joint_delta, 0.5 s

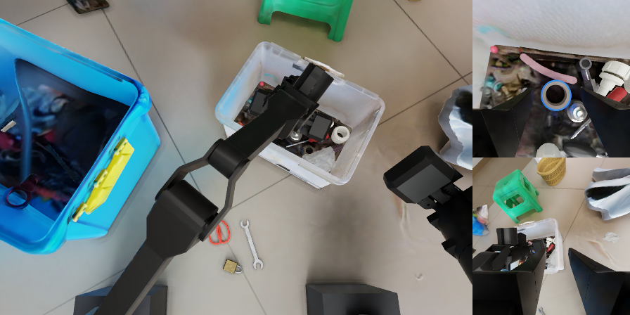R joints -11 45 46 -42 0 30, 251 -276 346, 74 -14 -66, -48 -79 -37, 29. L joints -40 156 121 -30 -7 -14, 474 -138 56, 40 -18 -90, -41 -91 0, 62. Camera 155 -2 761, 28 0 -96, -1 -100 0

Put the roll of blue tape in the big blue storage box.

R500500500500500500499 L501510501508501501499
